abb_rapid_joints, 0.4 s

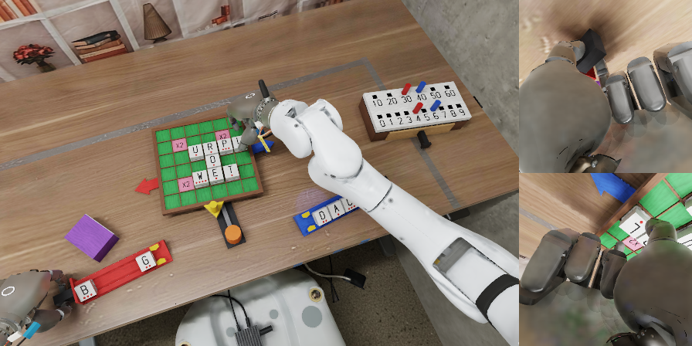R joints -38 -28 -30 -104 -61 -19 51, 599 -103 77, 0 0 -100, -99 11 0, 40, tips -65 -138 232, -61 -188 232, -30 -138 133, -6 -138 135, 8 -150 123. L joints 99 58 -14 -117 40 -1 -14, 393 350 22, 0 0 -100, 99 14 0, 15, tips -60 153 217, -62 179 220, -35 150 122, -17 156 123, 5 158 114. Camera 173 11 783, 41 -15 -90, -35 -94 0
T_ROB_R: MoveAbsJ [-38.3,-28.0,-29.9,-103.8,-60.9,-19.2,50.8], vmax, fine, tool0;
T_ROB_R: g_MoveTo 39.9;
T_ROB_R: Set_thumb [-65.4,-138.5,231.5];
T_ROB_R: Set_index [-61.4,-187.8,231.9];
T_ROB_R: Set_middle [-29.9,-138.2,133.4];
T_ROB_R: Set_ring [-6.2,-138.3,134.7];
T_ROB_R: Set_little [7.8,-149.8,123.4];
T_ROB_L: MoveAbsJ [98.6,57.6,-13.7,-117.3,39.6,-0.9,-13.6], vmax, fine, tool0;
T_ROB_L: g_MoveTo 15.4;
T_ROB_L: Set_thumb [-60.1,152.6,217.4];
T_ROB_L: Set_index [-62.0,178.8,219.6];
T_ROB_L: Set_middle [-35.1,150.2,122.3];
T_ROB_L: Set_ring [-16.6,155.7,122.7];
T_ROB_L: Set_little [4.8,158.2,113.9];

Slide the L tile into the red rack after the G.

T_ROB_R: MoveAbsJ [-39.0,-27.7,-30.3,-102.4,-60.9,-18.7,48.9], vmax, fine, tool0;
T_ROB_R: g_MoveTo 41.9;
T_ROB_R: Set_thumb [-65.1,-139.1,231.4];
T_ROB_R: Set_index [-61.1,-187.1,231.8];
T_ROB_L: g_MoveTo 10.4;
